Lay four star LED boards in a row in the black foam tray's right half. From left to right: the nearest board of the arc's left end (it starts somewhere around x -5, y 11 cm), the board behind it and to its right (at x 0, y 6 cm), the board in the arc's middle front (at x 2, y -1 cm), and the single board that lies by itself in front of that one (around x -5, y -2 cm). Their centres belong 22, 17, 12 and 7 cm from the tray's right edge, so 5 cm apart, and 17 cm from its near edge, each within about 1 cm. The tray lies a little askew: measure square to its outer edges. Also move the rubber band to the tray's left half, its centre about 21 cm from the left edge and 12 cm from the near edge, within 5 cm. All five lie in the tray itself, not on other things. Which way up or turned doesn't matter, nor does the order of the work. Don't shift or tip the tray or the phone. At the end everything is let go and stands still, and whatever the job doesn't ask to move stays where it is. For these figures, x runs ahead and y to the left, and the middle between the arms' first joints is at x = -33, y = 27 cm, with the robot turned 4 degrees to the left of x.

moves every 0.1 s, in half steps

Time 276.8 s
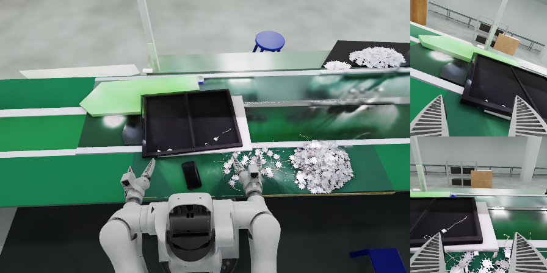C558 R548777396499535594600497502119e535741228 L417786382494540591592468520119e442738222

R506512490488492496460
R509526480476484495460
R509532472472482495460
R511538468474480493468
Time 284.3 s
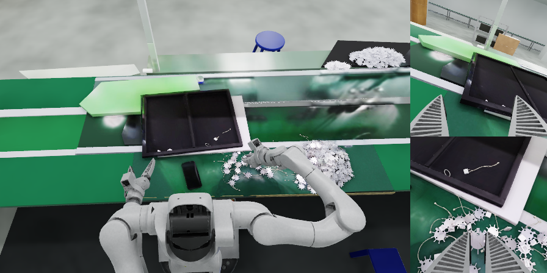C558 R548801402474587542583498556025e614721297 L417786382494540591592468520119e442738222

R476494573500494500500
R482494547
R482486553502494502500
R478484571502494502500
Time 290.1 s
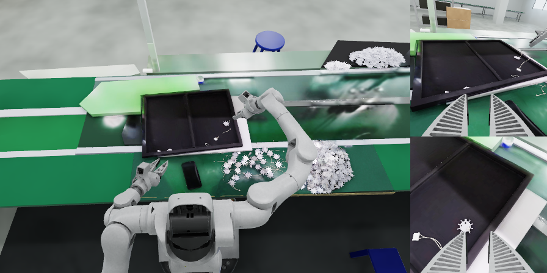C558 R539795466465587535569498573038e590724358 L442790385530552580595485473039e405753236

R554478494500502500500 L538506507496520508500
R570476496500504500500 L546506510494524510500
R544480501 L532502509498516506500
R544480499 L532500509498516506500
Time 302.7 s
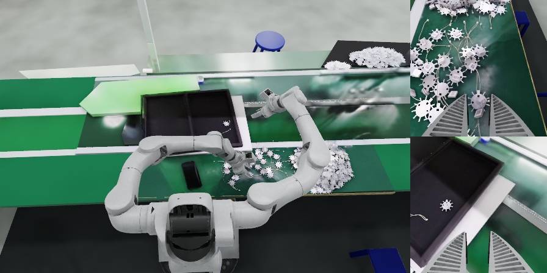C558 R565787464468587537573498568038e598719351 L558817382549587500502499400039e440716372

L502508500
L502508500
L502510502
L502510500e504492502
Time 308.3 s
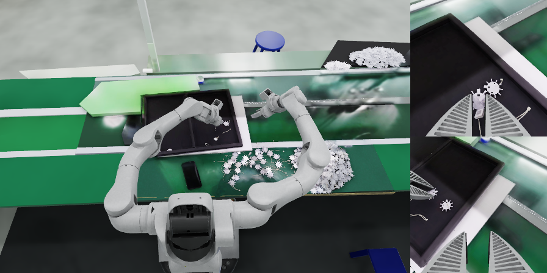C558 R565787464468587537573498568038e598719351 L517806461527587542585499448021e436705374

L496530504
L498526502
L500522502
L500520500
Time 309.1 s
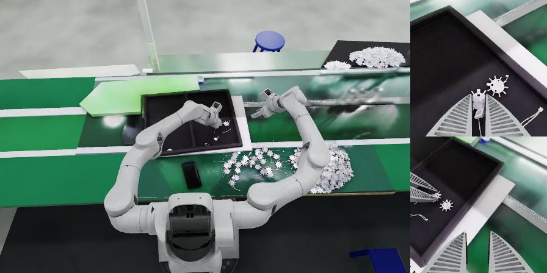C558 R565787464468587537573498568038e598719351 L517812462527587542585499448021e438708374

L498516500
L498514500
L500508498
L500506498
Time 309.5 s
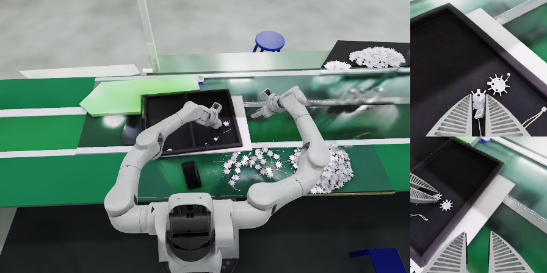C558 R565787464468587537573498568038e598719351 L517813462527587542585499448021e438708374

L500504498
L500504500
L500504500
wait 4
L500500500498500500519
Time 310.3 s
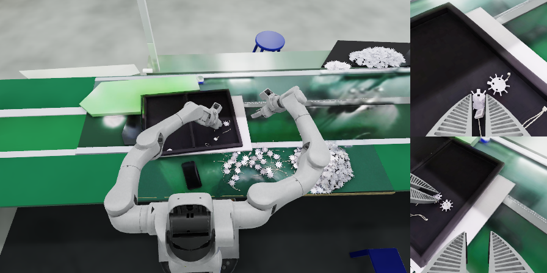C558 R565787464468587537573498568038e598719351 L517814462527587542585499448024e439708374

L500498500498500500519
L500472496500502502512
L500448492
L507446468500504500500
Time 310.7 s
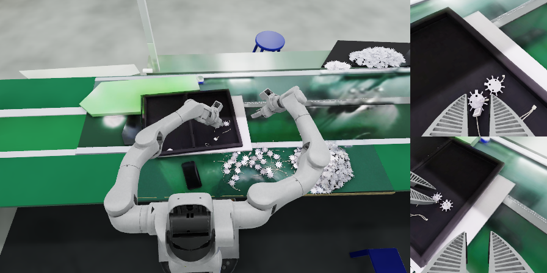C558 R565787464468587537573498568038e598719351 L518807460527587542585500447038e437707374

L508460446498508500500
L508474436496510500500
L510488432496512502500
L512500428498516502500
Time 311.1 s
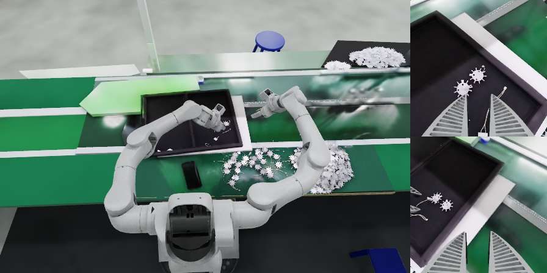C558 R565787464468587537573498568038e598719351 L520802448529587539580500440038e428708374

L514506426496516502500
L508506448496510502500
L510504448498510502500
L512502434496512502500
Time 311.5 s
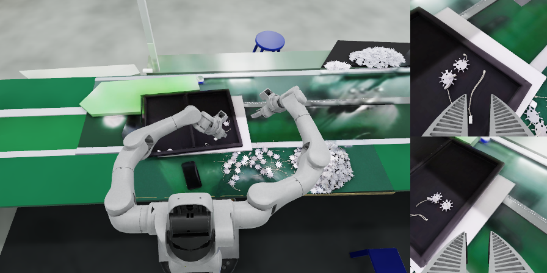C558 R565787464468587537573498568038e598719351 L522803436530588536575501434038e424710374

L513504424496514500500
L508502450498510500500
L508504448496510502500e492488500
L512504434496514502500e494480502
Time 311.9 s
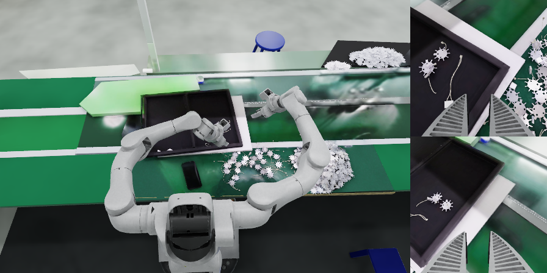C558 R565787464468587537573498568038e598719351 L524804425532589532570501428038e422711373

L516494435498514502500
L511494458498508500500
L510498454498510500500
L512502438498514502500e498480502
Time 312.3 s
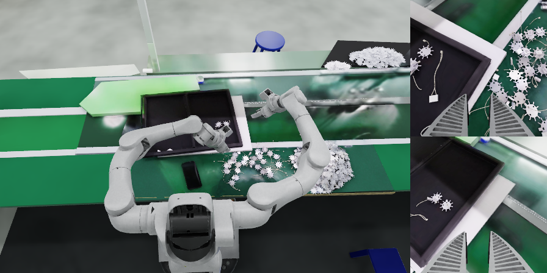C558 R565787464468587537573498568038e598719351 L526803415533590529564501423038e421710373

L513504424496516502500e502474504
L513490462500508500500
L511494460500510502500
L514498439498514502500
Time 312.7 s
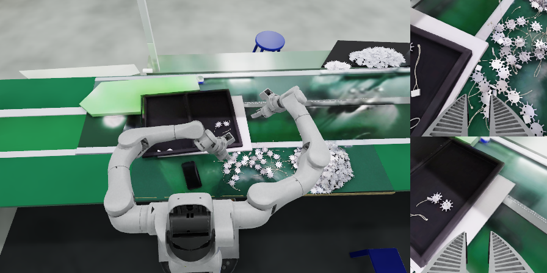C558 R565787464468587537573498568038e598719351 L528804401534591524556501417038e421707374

L516500431496516502500e510474504
L514502432496518504500e514466504
L520492435498518502500
L516494445498516500500
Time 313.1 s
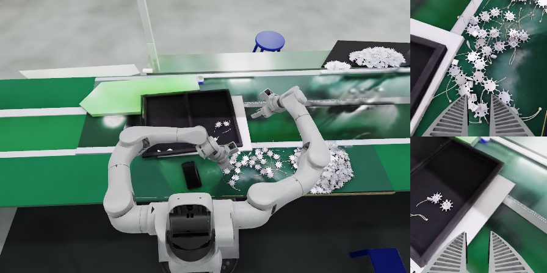C558 R565787464468587537573498568038e598719351 L531805388535592519545501411038e424703374

L512498442496518502500
L514500432496522504500e524472501
L510500454498514504500e522468501
L513498464500514502500
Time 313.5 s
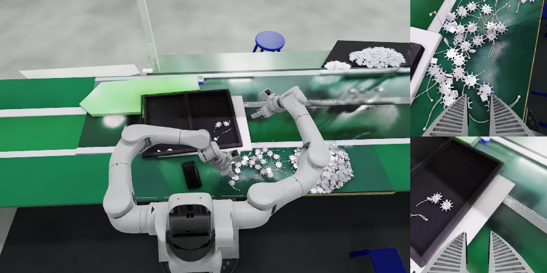C558 R565787464468587537573498568038e598719351 L533805378535593513535500406038e427700374

L512506454498520502500
L507508464498516502500
L503516474498508502500
L503524476498506502500e514502500
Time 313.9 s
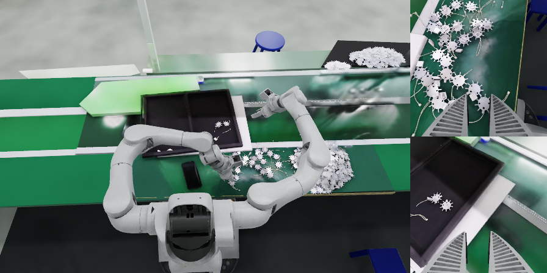C558 R565787464468587537573498568038e598719351 L534808372534593510527500404038e429701375

L503522476498506502500e514500500
L506516488
L506516494
L504516492
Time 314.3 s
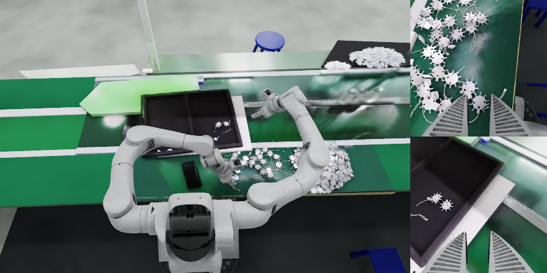C558 R565787464468587537573498568038e598719351 L534811370534594509525501403038e431702374

L504512492
L504508494
L502510496
L502512498
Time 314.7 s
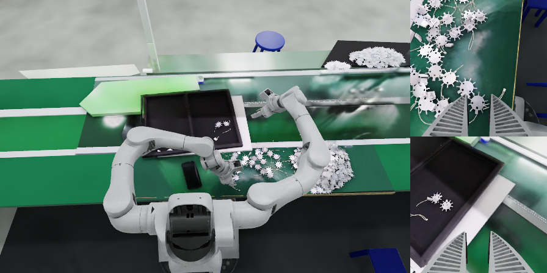C558 R565787464468587537573498568038e598719351 L534813369534594509525501403038e431703374

L502512498
L502510498
L502506498
hold
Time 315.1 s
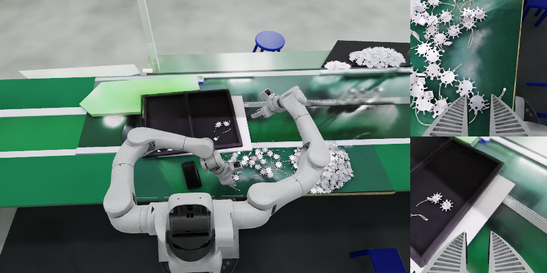C558 R565787464468587537573498568038e598719351 L534815369534594509524500403038e431704374

hold
hold
hold
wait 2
L500508500
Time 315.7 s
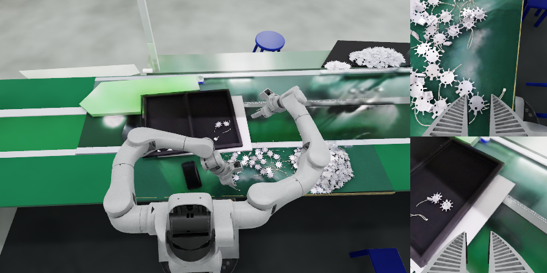C558 R565787464468587537573498568038e598719351 L534815369534594509525500403038e431705374

L500514502
L500514500
L500512500
L500508500
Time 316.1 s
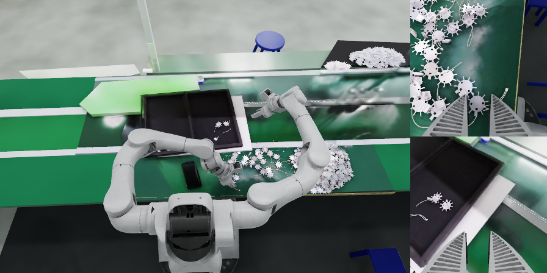C558 R565787464468587537573498568038e598719351 L534818369534594509525500403038e432706374

L500506500
L500508500
L498510500
L498508500
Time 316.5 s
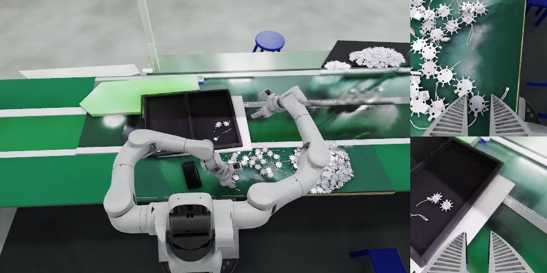C558 R565787464468587537573498568038e598719351 L534819369534594509524500403038e432707374

L500504500
hold
hold
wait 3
L500500500500500500477
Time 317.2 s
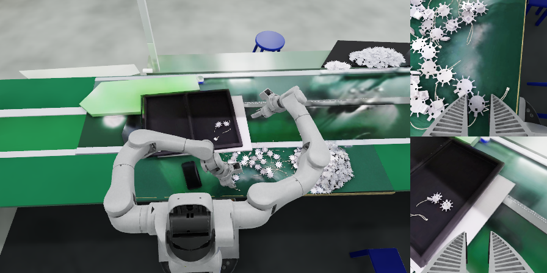C558 R565787464468587537573498568038e598719351 L534820369534594509525500403038e432707374

L500500500500500500477
L498500500500500500491
L498500500500500500495
L500500500500500500495
L500500500500500500495
L500500500500500500504
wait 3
L498476502
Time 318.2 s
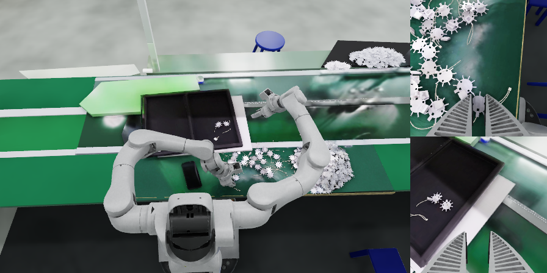C558 R565787464468587537573498568038e598719351 L534819369534594508525500403021e431706374

L498454504
L485430535500498500500
L472420557
L466446571502496500500
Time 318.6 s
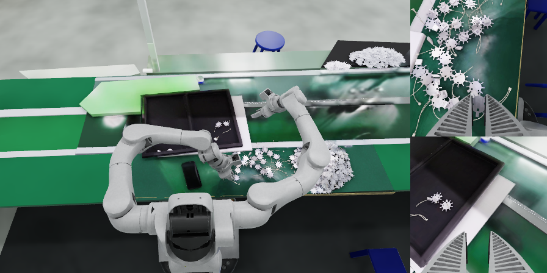C558 R565787464468587537573498568038e598719351 L532808373535593508525499403021e428699375

L464478573
L464492573502494502500
L476492547
L478494549
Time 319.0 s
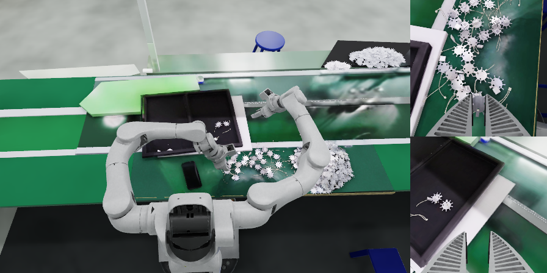C558 R565787464468587537573498568038e598719351 L526805386534593509528499404020e423696374

L472494563500496500500e486474496
L464494573500494500500e486468496
L480490553
L480492551502494500500
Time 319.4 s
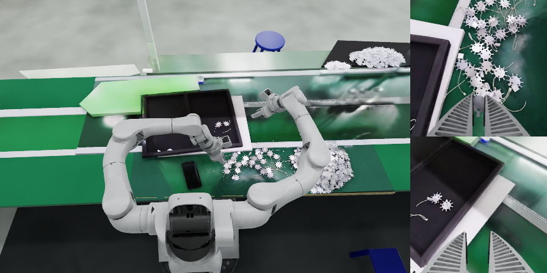C558 R565787464468587537573498568038e598719351 L521805397534593510530499405019e420693374

L474496561
L466496573500494500500
L476496547e500476498
L476496547500496502500e504474498
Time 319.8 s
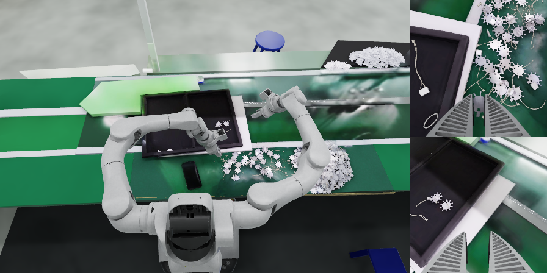C558 R565787464468587537573498568038e598719351 L516805408533594510533499406019e419690373

L476488563502496500500
L470490573502494500500
L482492547
L482492549
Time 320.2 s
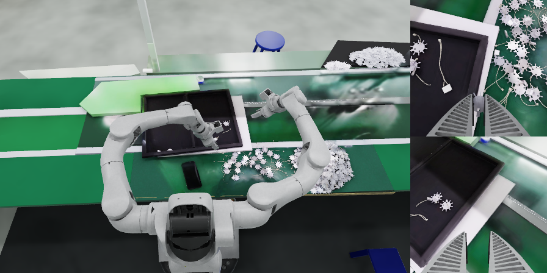C558 R565787464468587537573498568038e598719351 L511804419533594511536499407019e420688373

L476494561502496500500
L472492571502494500500
L472492569502494500500
L472492569502494500500
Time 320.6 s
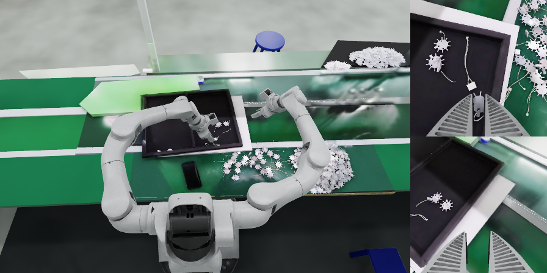C558 R565787464468587537573498568038e598719351 L505804431532594513539499408019e422687373

L478492559
L478492561500494500500
L476492567500494500500
L484492551
